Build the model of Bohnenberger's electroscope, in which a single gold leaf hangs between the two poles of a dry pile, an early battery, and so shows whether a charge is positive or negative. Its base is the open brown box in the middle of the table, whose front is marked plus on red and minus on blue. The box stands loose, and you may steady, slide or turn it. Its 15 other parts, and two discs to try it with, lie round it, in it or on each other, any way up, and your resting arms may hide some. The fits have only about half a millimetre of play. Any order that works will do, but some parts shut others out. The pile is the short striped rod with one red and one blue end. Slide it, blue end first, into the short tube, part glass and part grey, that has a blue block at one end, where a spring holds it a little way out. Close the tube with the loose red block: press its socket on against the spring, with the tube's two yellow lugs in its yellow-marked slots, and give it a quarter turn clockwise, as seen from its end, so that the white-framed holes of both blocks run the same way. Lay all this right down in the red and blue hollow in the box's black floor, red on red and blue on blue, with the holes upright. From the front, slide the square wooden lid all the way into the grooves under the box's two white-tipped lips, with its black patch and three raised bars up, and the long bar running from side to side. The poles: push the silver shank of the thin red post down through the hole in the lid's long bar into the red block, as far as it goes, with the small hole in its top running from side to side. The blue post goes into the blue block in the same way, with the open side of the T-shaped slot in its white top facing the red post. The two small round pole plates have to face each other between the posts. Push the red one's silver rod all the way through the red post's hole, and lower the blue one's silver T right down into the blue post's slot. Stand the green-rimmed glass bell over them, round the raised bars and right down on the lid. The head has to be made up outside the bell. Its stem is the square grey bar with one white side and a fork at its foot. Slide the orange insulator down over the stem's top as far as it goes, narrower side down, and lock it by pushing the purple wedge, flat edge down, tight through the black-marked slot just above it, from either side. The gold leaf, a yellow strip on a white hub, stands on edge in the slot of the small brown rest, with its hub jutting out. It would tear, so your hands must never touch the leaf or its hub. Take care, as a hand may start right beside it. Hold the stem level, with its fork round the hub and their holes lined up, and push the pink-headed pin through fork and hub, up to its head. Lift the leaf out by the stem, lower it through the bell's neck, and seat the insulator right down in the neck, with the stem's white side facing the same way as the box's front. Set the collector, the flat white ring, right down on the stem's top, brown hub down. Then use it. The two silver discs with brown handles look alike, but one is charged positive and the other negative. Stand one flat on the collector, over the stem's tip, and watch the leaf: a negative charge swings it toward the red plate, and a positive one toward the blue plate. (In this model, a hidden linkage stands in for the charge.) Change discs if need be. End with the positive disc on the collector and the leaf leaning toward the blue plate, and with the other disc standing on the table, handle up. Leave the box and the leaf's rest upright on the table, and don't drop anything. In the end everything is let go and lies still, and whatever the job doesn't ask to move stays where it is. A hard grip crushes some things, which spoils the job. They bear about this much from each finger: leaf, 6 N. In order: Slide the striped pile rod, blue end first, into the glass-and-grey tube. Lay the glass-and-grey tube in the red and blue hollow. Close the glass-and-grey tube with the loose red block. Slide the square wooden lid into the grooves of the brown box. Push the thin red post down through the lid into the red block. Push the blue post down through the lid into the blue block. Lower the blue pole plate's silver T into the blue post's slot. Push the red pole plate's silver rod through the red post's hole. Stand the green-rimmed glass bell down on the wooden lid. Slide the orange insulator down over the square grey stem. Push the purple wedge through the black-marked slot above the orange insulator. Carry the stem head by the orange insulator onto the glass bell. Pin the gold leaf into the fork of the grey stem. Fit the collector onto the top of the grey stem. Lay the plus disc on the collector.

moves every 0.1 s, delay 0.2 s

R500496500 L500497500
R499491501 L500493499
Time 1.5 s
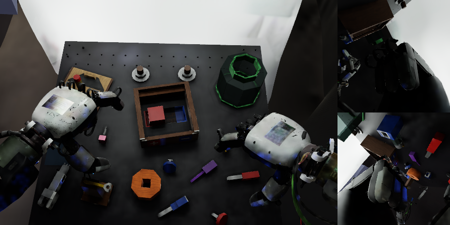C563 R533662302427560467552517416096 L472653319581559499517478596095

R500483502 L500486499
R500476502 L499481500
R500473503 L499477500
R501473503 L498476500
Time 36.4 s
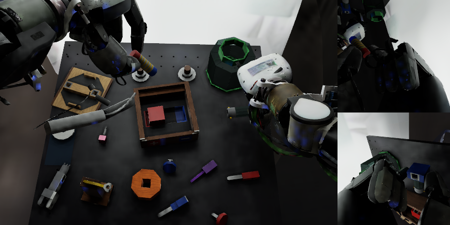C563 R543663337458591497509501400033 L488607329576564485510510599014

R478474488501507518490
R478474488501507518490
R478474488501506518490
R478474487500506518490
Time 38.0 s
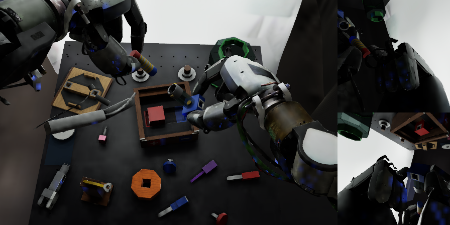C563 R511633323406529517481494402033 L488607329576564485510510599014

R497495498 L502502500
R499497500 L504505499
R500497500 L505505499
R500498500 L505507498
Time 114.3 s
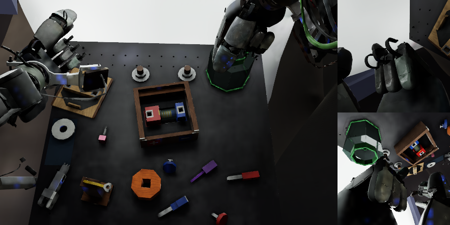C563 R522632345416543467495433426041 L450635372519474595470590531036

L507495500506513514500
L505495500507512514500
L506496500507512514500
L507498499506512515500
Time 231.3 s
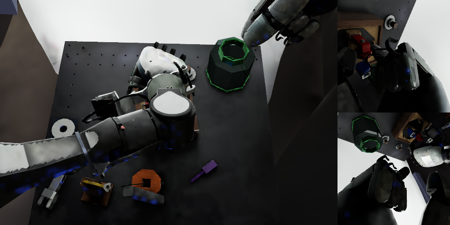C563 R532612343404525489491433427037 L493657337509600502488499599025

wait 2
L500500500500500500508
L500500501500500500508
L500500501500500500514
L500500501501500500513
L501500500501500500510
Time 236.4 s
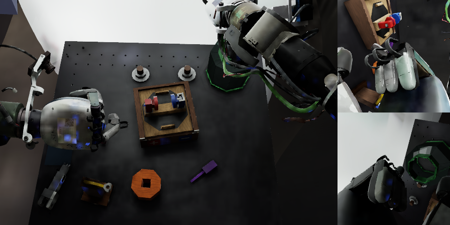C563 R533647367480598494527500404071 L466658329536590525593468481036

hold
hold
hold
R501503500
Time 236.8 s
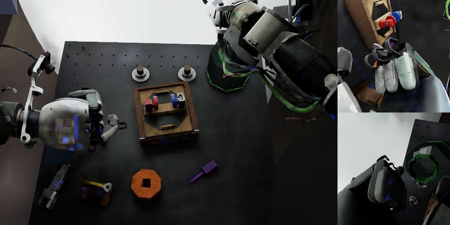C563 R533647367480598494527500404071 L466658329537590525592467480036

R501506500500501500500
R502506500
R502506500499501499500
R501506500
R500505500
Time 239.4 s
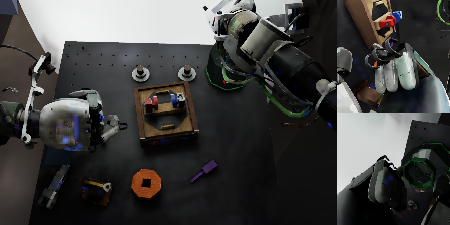C563 R534652368481598495526500403060 L466658329537590525592467480036

R501501499499501500460
R500501499499501500460
hold
hold
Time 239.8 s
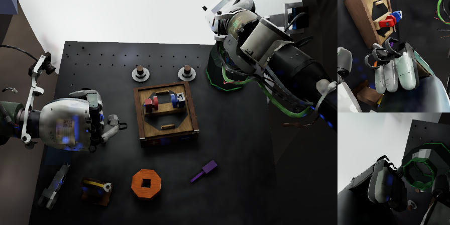C563 R534652368481598495526500403058 L466658329537590525592467480036

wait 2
R500497499
R501493499
R499481499501499501490
R495470498502497502490
R487456493504492504490
R478444491507487506490
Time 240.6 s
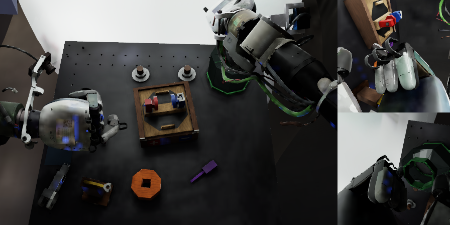C563 R534651365480598491525496403058 L466658329537590525592467480036

R470441484508484507490
R467444479508482506490
R464449475507481505490
R461453473507480504490
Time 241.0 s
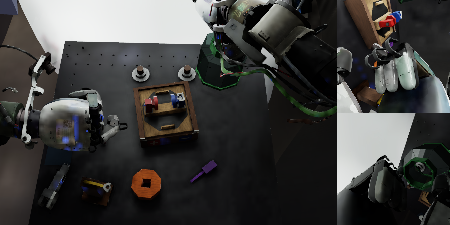C563 R526635359477597491540501408058 L466658329537590525592467480036

R464464475506481502490
R467473478505483500490
R473480483504486500490
R473487483504486499490
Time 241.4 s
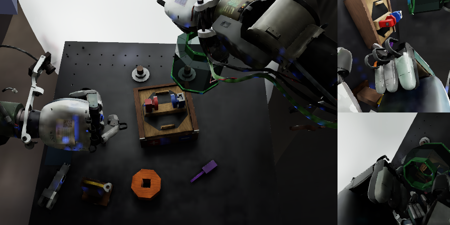C563 R512624349477597488561504421058 L466658329537590525592467480036

R471491484504486499490
R472493485503487498490
R479492492503492499490
R485496496503494500490
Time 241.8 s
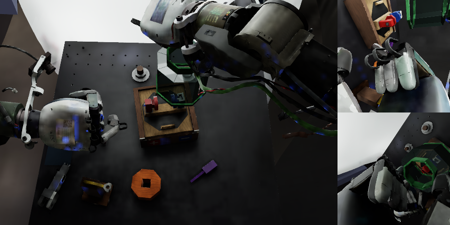C563 R504623341484597483574501433058 L466658329537590525592467480036

R488499499503495500490
R489501500503496500490
R489500500503496501490
R491498501504496501490
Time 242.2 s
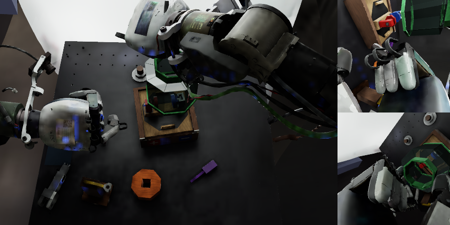C563 R499624338487597481579498438058 L466658329537590525592467480036

R492497502504497501490
R492496503504498501490
R494497504504498502490
R495497505504499502490
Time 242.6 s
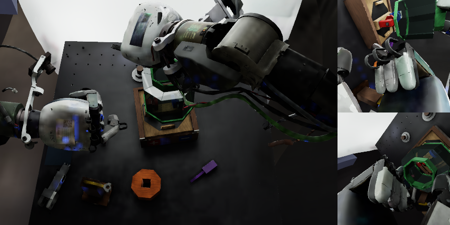C563 R498628336490597479580496441058 L466658329537590525592467480036

R496495506504499502490
R496492506504499502490
R496491506505499502490
R496491506505500502490
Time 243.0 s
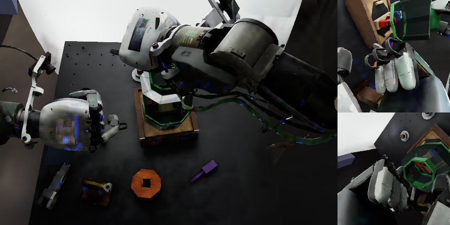C563 R497630336490597479581496442058 L466658329537590525592467480036

R497491506504500502490
R497491506504499502490
R497492505503499502490
R498494504
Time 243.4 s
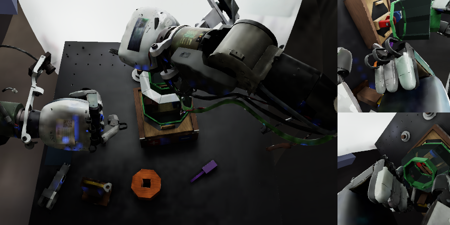C563 R497629336490597480581497442058 L466658329537590525592467480036

R500497502
hold
hold
hold
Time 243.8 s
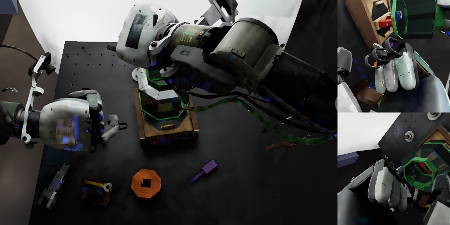C563 R496628337488598482582499442058 L466658329537590525592467480036

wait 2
R499501501501501499490
R499502502
R498503502
R497504500
R498507500
R499509500
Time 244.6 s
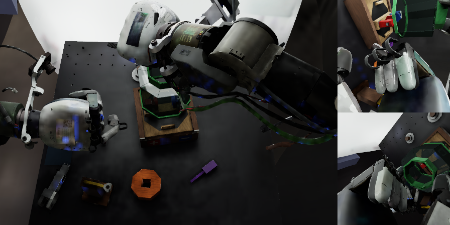C563 R496628338488598483581500441058 L466658329537590525592467480036

R499508500
R499508499
R499509499
R499507499
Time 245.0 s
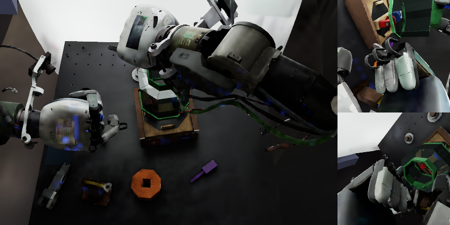C563 R496630338489598483581499441058 L466658329537590525592467480036

R500508499
R500508499
R500507499
R500508499
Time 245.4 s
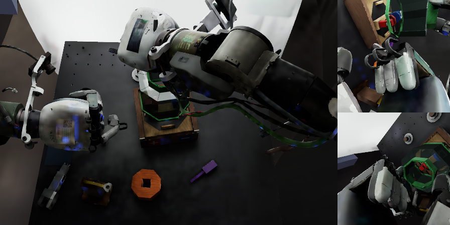C563 R496631338488598483581500441058 L466658329537590525592467480036

R499509499
R500507499
R500508499
R500509499
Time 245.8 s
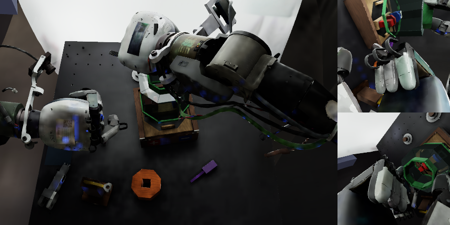C563 R496634338488598483581500441058 L466658329537590525592467480036

R500507499
R500508499
R500509499
R500507499
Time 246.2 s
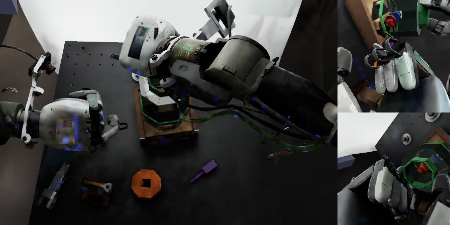C563 R496635338489598483581500441058 L466658329537590525592467480036

R500505498
R500503499
R500503499
R500503499
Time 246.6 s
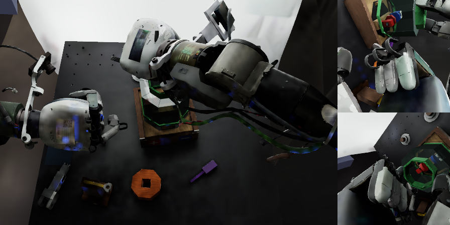C563 R496637338489598483581499441058 L466658329537590525592467480036

R500503498
R500502499
hold
hold
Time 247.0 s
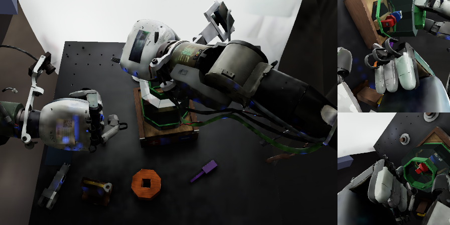C563 R496637338489598483581499441058 L466658329537590525592467480036

hold
R500501499
R500502498
R500503499
R500503500
R500504501
R500504501
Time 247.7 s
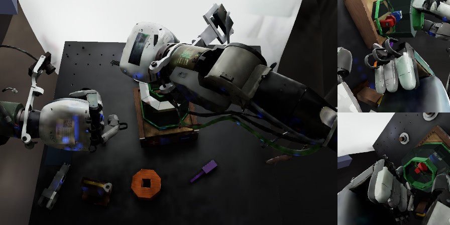C563 R496638337489598483581499442058 L466658329537590525592467480036

R500504500
R500503500
R500504500
R500505500
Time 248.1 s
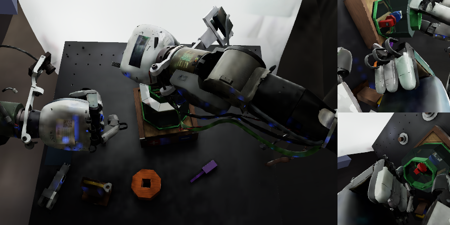C563 R496640337489598483581499441058 L466658329537590525592467480036

R500505501
R500505501
R500503500
hold
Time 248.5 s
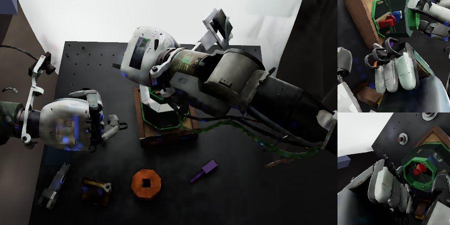C563 R496641337489598483581499441058 L466658329537590525592467480036

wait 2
R500502500
R500503500
R500503500500500501509
R499503500
R499503500
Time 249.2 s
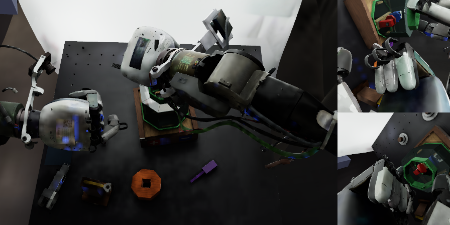C563 R496641338488598483581500441058 L466658329537590525592467480036

R499503499
R499502499
R499502500500499500514
R499503500
